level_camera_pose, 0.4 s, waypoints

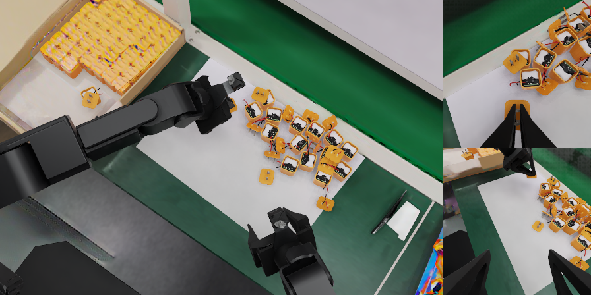R 88 1247 239, -34 59 73, 91 -1 42, 69. L 16 1322 498, 58 77 28, 40 4 -92, 5. Camera 1394, 0 96 29, 100 0 0
R522812310466559573591499542069 L504831374558577528540504408005

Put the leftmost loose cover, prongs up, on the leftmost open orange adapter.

R522812310466559574591499542070 L511830371553577537557500418000
